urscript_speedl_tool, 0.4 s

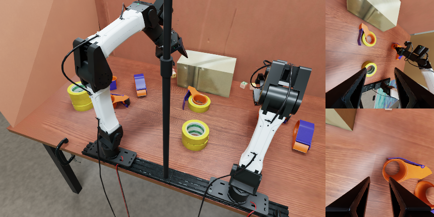R 456 625 721, 12 92 37, 99 -7 -13, 38. L 66 402 748, 61 77 16, 79 -60 -13, 58. Camera 733, 0 67 74, 100 0 0

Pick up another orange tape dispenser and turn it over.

speedl(in_tool([0.001, 0.014, 0.022, -0.02, 0.04, 0.01]), a=5) # right
rq_move(161) # right
speedl(in_tool([0.000, 0.000, 0.000, 0.00, 0.00, 0.00]), a=5) # left
rq_move(109) # left
